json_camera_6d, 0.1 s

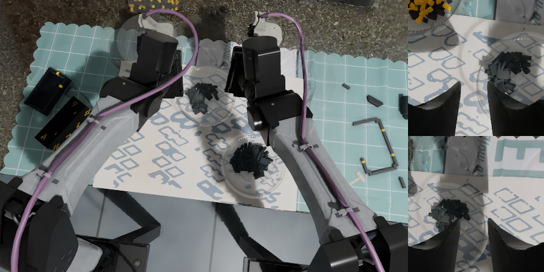R 79 -143 683, -13 -57 81, 98 6 20, 34. L -80 -134 708, 12 -45 89, 99 2 -12, 32. Camera 771, 0 -23 -97
{"right": {"position": [0.079, -0.143, 0.683], "rotation": [0.165, -0.819, -0.549, 0.978, 0.063, 0.200], "gripper": 0.034}, "left": {"position": [-0.080, -0.134, 0.708], "rotation": [-0.040, -0.895, -0.445, 0.992, 0.017, -0.122], "gripper": 0.032}}

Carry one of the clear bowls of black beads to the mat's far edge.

{"right": {"position": [0.088, -0.123, 0.708], "rotation": [0.138, -0.852, -0.505, 0.982, 0.051, 0.181], "gripper": 0.034}, "left": {"position": [-0.084, -0.120, 0.708], "rotation": [-0.057, -0.888, -0.456, 0.995, -0.012, -0.100], "gripper": 0.034}}
